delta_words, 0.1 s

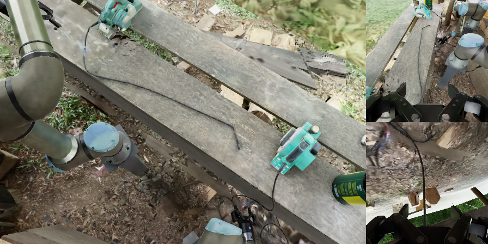R 348 1651 -26, -1 50 87, -95 -28 15, 87. L -483 859 588, 56 79 -24, -39 0 -92, 88. Camera 1202, 0 96 29, 100 0 0

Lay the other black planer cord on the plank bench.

R down 1 away 1 tipaway 0 L tipaway 0
